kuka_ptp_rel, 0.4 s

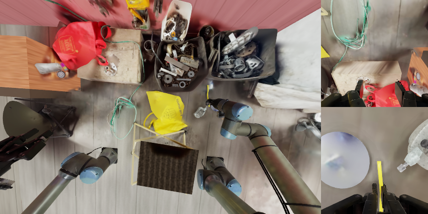R joints 87 -69 117 -149 -88 -13, 559 -351 29, 16 4 -99, -19 98 1, 8. L joints 69 -127 113 -105 -83 -15, 376 506 428, 49 -4 -87, 5 100 -1, 56. Camera 548 17 767, -10 3 -100, 7 -100 -3

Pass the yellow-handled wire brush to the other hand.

R: PTP_REL {A1 1.39, A2 -9.94, A3 -0.57, A4 10.54, A5 1.44, A6 -8.52}
R: GRIP(0.1)
L: PTP_REL {A1 -11.38, A2 5.29, A3 0.61, A4 -5.64, A5 -3.92, A6 8.44}
L: GRIP(39.7)
